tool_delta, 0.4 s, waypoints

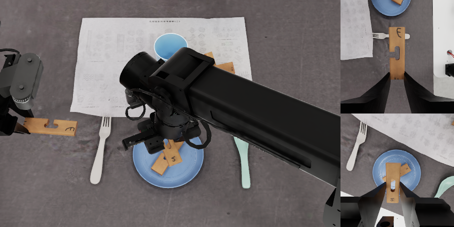R -2 625 257, -8 100 5, 91 5 41, 27. L -250 552 262, 20 98 -2, -8 0 -100, 27. Camera 712, 1 89 45, 100 -1 0

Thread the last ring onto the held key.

R510444434561541552473 L500500500500500500474
